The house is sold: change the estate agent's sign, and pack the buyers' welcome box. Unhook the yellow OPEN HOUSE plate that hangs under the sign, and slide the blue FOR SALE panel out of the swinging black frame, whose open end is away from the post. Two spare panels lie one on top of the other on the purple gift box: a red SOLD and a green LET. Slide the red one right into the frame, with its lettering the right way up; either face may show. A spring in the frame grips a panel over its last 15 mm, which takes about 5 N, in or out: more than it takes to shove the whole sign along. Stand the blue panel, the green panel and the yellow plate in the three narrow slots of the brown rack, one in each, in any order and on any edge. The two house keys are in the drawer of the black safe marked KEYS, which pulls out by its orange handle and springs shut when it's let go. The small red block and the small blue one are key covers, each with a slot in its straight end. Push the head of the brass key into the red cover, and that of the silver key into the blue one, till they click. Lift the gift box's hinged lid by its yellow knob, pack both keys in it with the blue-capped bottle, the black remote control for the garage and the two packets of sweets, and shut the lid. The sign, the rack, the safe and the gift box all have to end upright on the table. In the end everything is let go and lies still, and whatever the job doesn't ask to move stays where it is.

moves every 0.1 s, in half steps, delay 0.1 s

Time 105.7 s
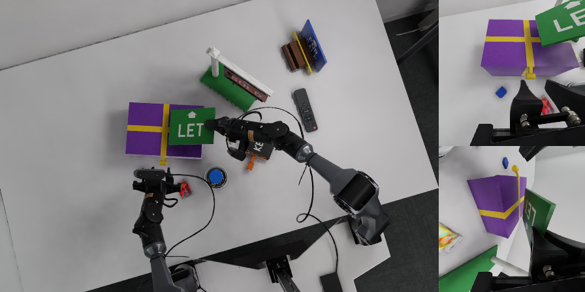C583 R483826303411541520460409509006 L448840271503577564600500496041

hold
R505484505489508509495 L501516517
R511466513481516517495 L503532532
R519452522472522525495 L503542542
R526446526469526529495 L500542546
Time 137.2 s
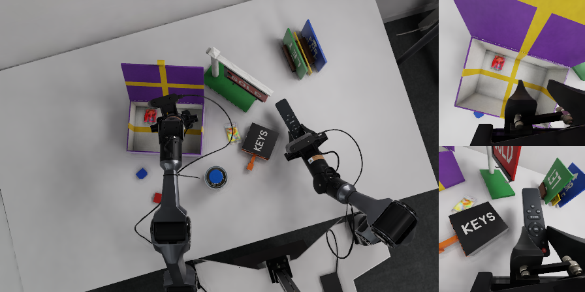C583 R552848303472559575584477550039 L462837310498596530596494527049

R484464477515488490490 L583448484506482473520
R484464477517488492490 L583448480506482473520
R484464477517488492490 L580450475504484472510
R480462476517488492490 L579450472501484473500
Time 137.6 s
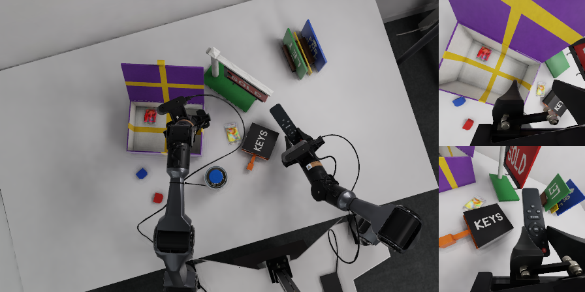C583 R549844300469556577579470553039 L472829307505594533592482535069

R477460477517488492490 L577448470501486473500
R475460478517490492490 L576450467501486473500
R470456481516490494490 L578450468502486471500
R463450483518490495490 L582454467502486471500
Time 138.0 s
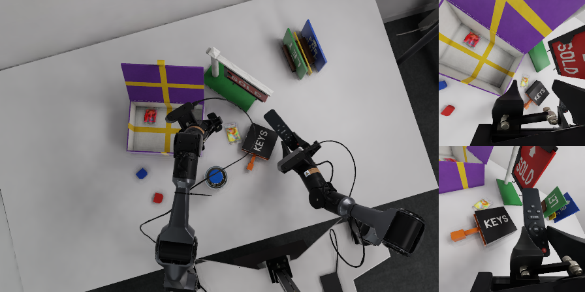C583 R545839295466551579573461556039 L484820302515592536584469544069

R461448485518488495490 L582456469499488473500
R457446490518488495490 L587462473499488473500
R457446492516490496490 L590468478500488471500
R458448494513490498490 L588472481499488473500
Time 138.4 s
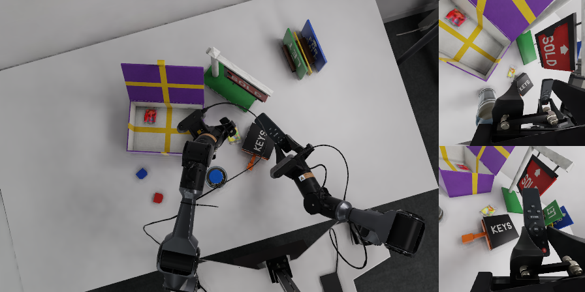C583 R538833293462545581567453558039 L496813297524589538576458550069

R470460496511494499490 L567480490502492480500
R475466499509494498490 L558488500503492482500
R477470502506496500490 L553492505504494485500
R477470502506496500490 L552494507504494485500
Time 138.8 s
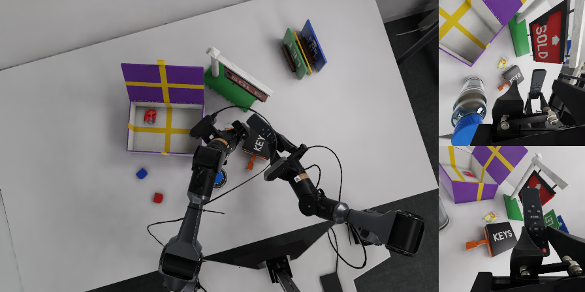C583 R533828293460542582564449557039 L505811296530587539569452554069

R479474500506496500490 L548494505502496486500
R484482499 L542496506501496488500
R485484500504498499490 L538498507503498490500
R485486500 L535498508503498490500
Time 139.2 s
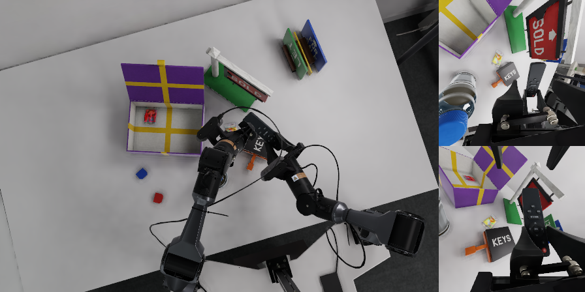C583 R531825294459540582563447557039 L510811295533586540565449556069

R487486501502498499490 L533498509503498490500
R487488501 L533500509503498490500
R488488499502496499490 L533502509502498492500
R488492497 L527502508502500492500
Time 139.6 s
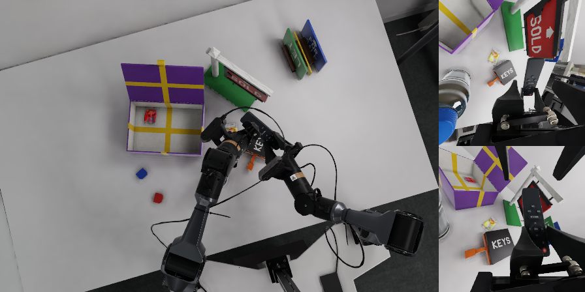C583 R529823294459540582561445557039 L513810295534584541563447557069

R491496495 L521504508
R493496496 L516504509
R493496496 L515504506
R493496496 L515504506
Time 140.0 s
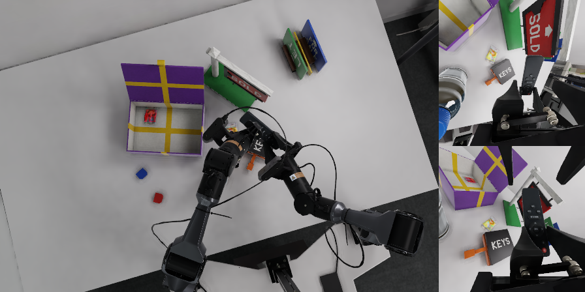C583 R529823294459540582561445557039 L514810296535584541562446557069

R493496496 L515504506
R494496498 L513504506
R496498499 L507502504
L504500501
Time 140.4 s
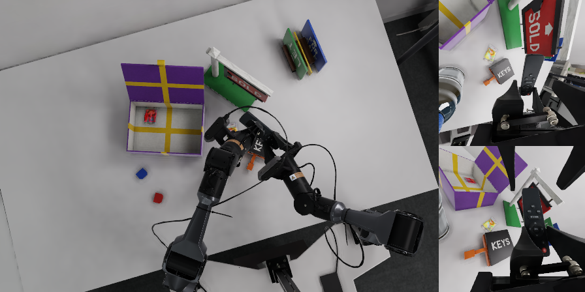C583 R529823294459540582561445557039 L515811296536584541561445557069

hold
hold
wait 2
L508516509
L514528516
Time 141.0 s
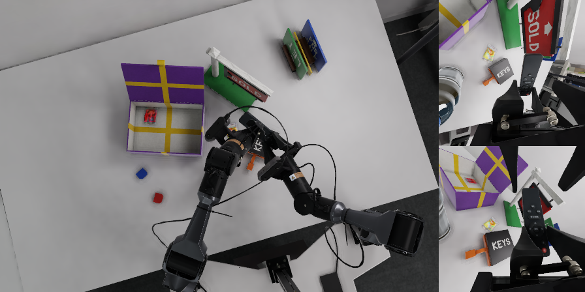C583 R528823294459540582561445557039 L516811297537583542561444557069

L517536519
L514532516
L511526512
L507520510
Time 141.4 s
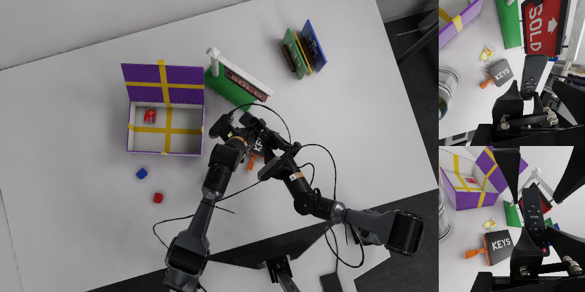C583 R528823294459540582561445557039 L519816299537583541561445556069

L507518510
L506520508
L506518508
L506518508
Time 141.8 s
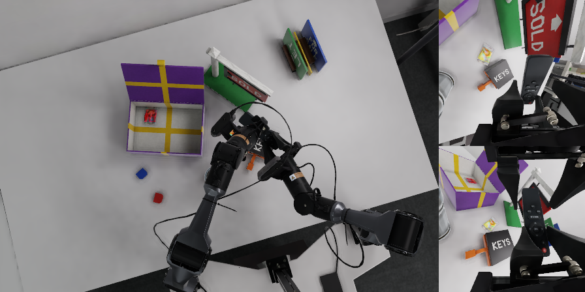C583 R528823294459540582561445557039 L520819301537583542561445556069

L506518508
L505512505499500502483
L501508502499500502483
L499504502499500502491
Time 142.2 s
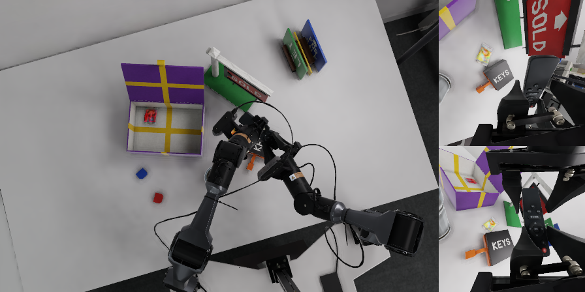C583 R528823294459540582561445557039 L521821302537583541561445557053

hold
hold
hold
L498498501502500501473
L498498501502500501473
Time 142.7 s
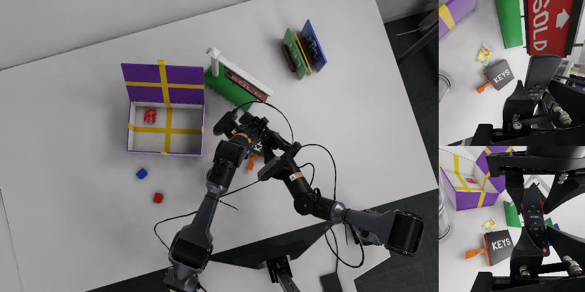C583 R528823294459540582561445557039 L521821302537584541562445557039

L498498501500500500486
L498498501500500500486
L498498501500500500486
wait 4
R500500500500500500523
R500500500500500500523
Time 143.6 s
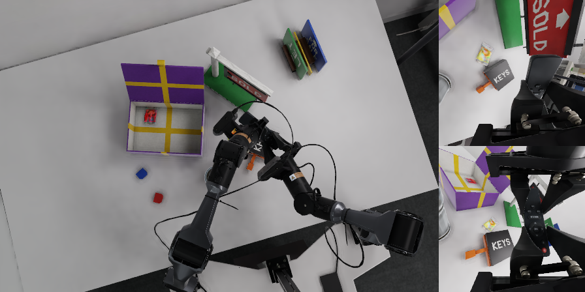C583 R528823294459540582561445557045 L521821302537584541562445557040

R500500500500500500516
hold
hold
hold
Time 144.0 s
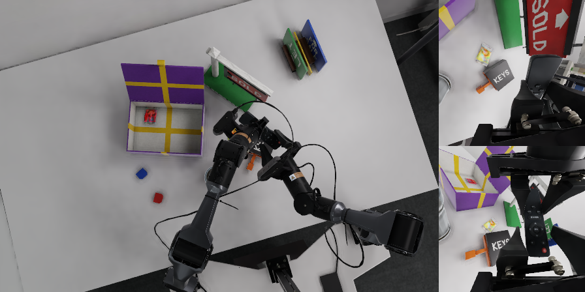C583 R528822294458539582561445557061 L521821302537583541562445556040

hold
R510494480
R519484462
R529480450
R538480448
R532490468 L473506509498490499490
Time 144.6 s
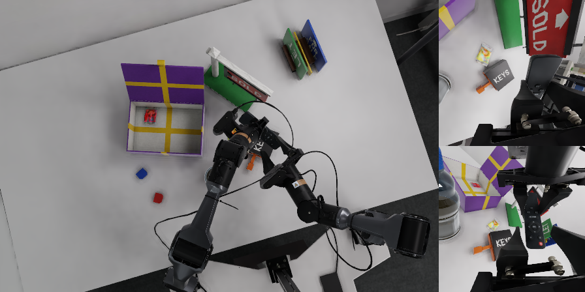C583 R530818286456538581561446558061 L521821302537583541562445556040

R523500486499504496500 L445510520498480499490
R517506499 L424516526496474499490
R512506501 L421528529496472499490
R510506501 L427538531496472499490
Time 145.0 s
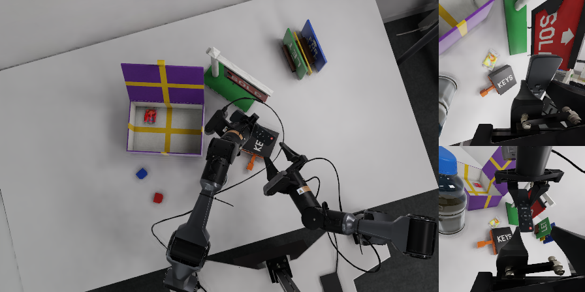C583 R531817284457539581561446558061 L511824305532585542555447564040

R510506501 L432546533496474501490
R508504502 L456538525498482501490
R506502502 L452538522496482501490
L442538523496480499490
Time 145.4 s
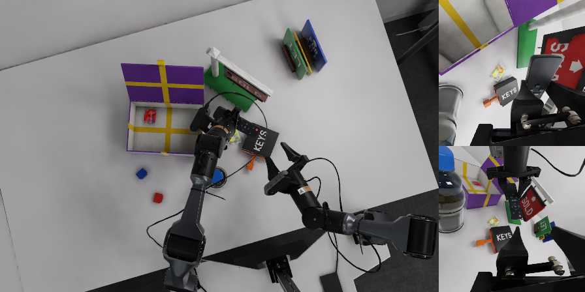C583 R532818284458539582561446558061 L502829309527586543548449571040

L428542525494476498490
L445532520496482499490
L444520515498482499490
L435512515499480498490
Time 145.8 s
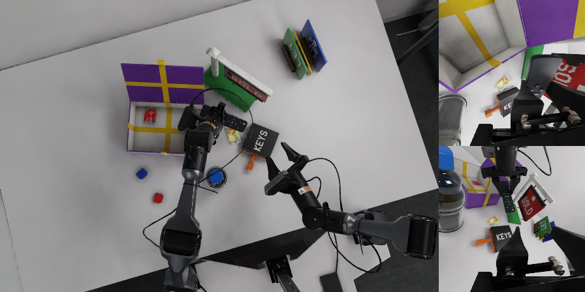C583 R532818284458539582561445558061 L491834312522587543539451578040

L420508517499476498490
L438508512499482498490
L438500507499482498490
L434492506499480496490
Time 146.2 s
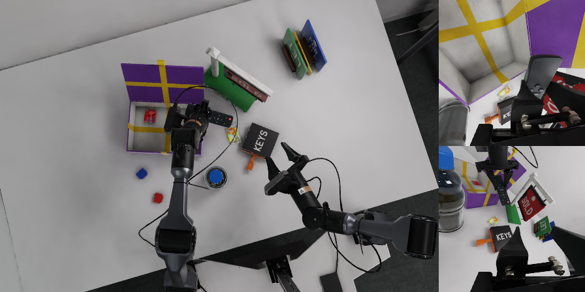C583 R532818284458539582561445558061 L479835314518588545530452582040

L422488503499478496490
L441488502499482496490
L443492496497482495490
L438492493497480495490
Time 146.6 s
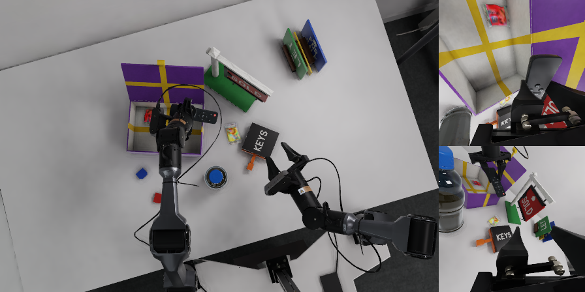C583 R532818284458539582561445558061 L467835314513588546521453585040

L426496489495476495490
L446494491497480495490
L463520490495484496490
L476548491492486498490
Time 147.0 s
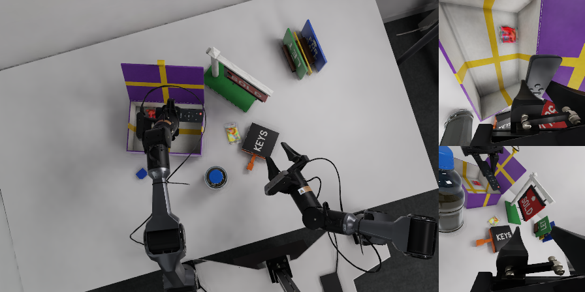C583 R532818284458539582561445558061 L457835313510589545510454588040

L478568490490486499490
L484576498494490500490
L490570506498492501490
L495558511
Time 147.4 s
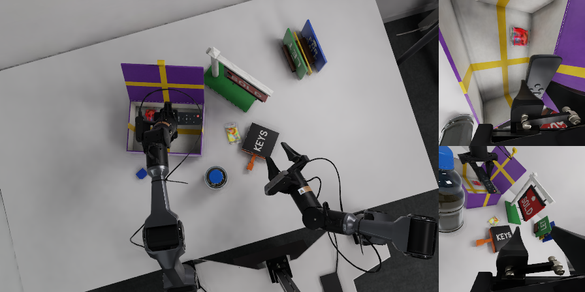C583 R532818284458539582561445558061 L455846312509591541506459591040

L497546510
L498530508
L498526506
L501524504
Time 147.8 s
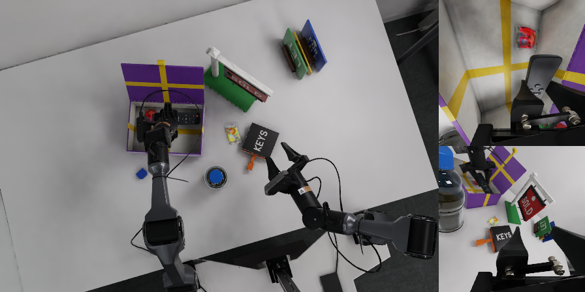C583 R532818284458539582561445558061 L455851313508591541504459591040

L501524504
L501526504
L503524505
L503524503
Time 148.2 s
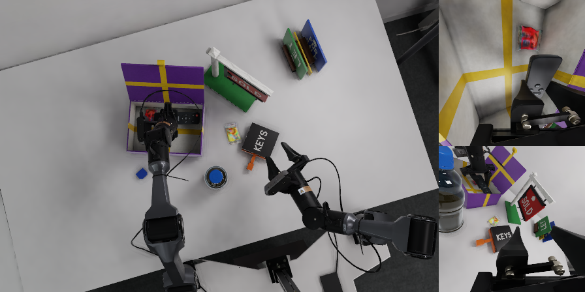C583 R533818284458539582561445558061 L454855314507591541504459591040

L503522503
L504516501
L504510501
L506508502
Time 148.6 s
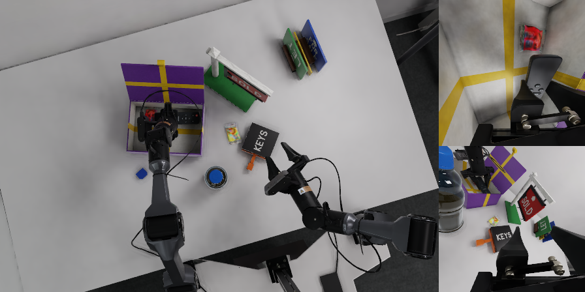C583 R533818284458539582561445558061 L454857314507591541504459591040

L506506502
L504506501
L506504502
L506504500
L504504499
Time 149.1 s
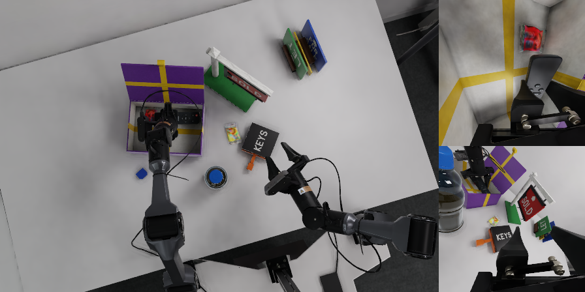C583 R533818284458539582561445558061 L454857314507591541504458591040

L504502499
hold
hold
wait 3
L500500500500500500514
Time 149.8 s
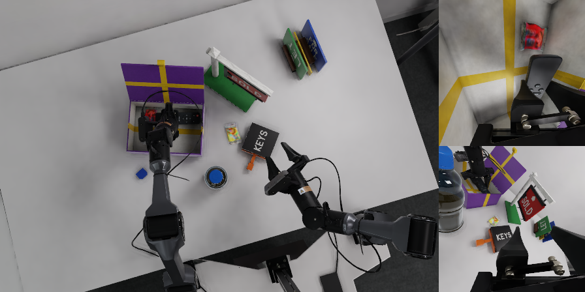C583 R533818284458539582561445558061 L455857314507591541504458591040

L500500500500500500508
hold
hold
hold
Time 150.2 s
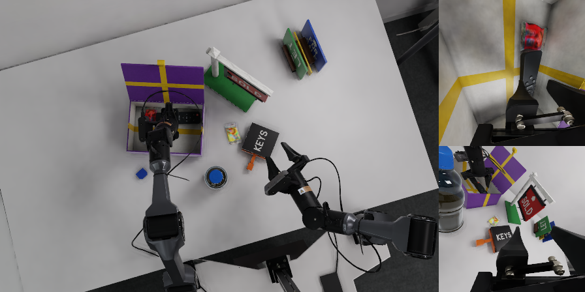C583 R533818284458539582561445558061 L455857314507591542504458591048

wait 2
L498466491
L498432485
L495418467495512496500
L490418456491522493500
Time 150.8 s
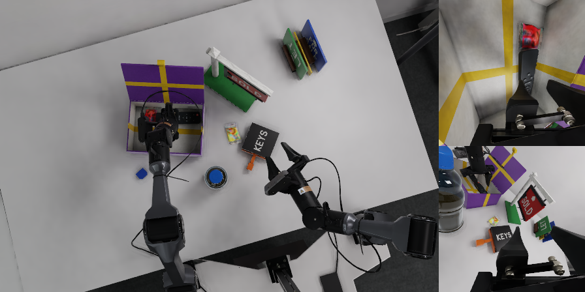C583 R533818284458539582561445558061 L455851312508591541505458591048

L495444453491536495500
L502468455492542500500
L520478473495544509500
L532480488499544516500
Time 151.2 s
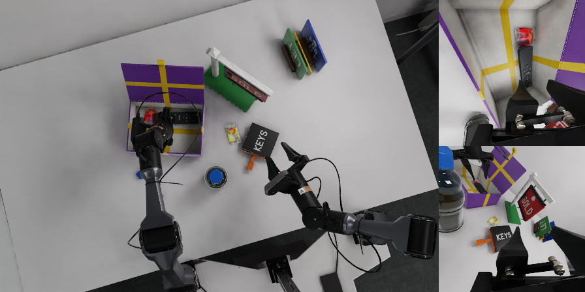C583 R533818284458539582561445558061 L455844306517592535524462589048

L545476504503542526500
L548472516507540533500
L551470525510536536500
L553468532514532537500
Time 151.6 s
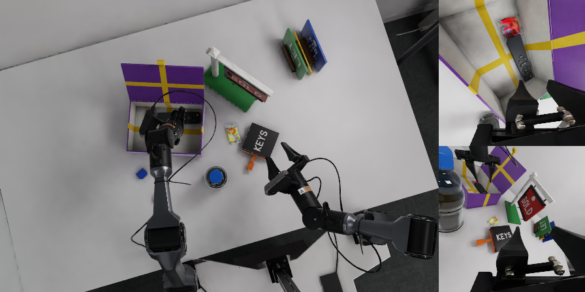C583 R533818284458539582561445558061 L463842308513593534545464581048

L558468537517530534500
L560470544520528533500
L542478535516518523500
L545484533517518521520
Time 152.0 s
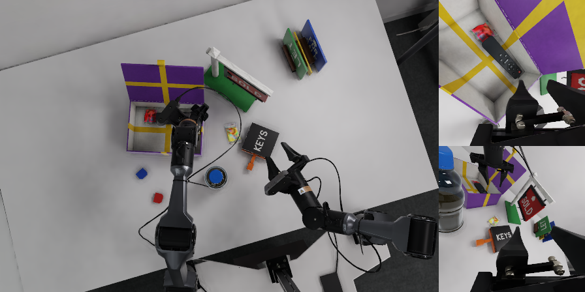C583 R533818284458539582561445558061 L475837314503591542568467566048

L552484536517518519520
L554484536515518519511
L562494532512522516500
L567506527511526513500
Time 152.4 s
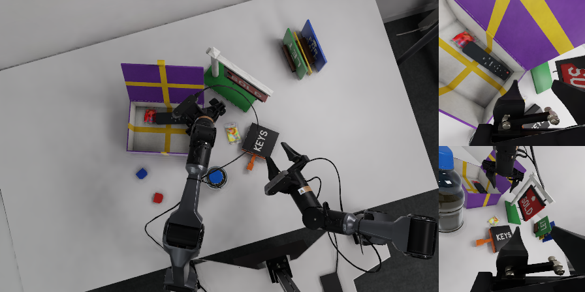C583 R533818284458539582561445558061 L485836318500588548577469555068

L564510524509526511500
L556532508498528508500
L544548492486528504500
L531546486483522501500
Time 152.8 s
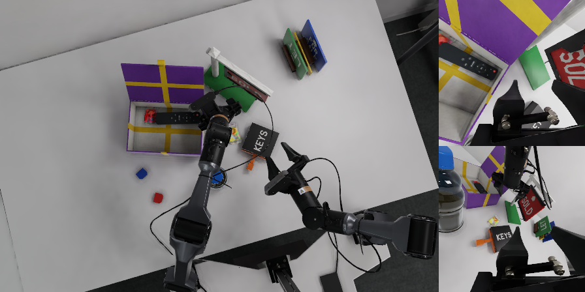C583 R533818284458539582561445558061 L495841320504588547586473542068

L525550463475518499500
L521548450470516498500
L517542447471514498500
L514536444472512503500
